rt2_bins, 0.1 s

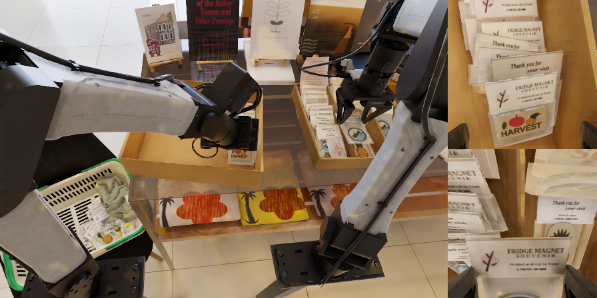R 304 -371 84, -14 3 -99, -2 -100 -3, 61. L 268 -79 76, 39 -38 -84, -31 -91 27, 77. Camera -94 8 572, 56 -9 -82, -10 -99 4

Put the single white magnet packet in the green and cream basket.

0 128 126 127 128 128 128 110 128 128 128 128 128 128 58
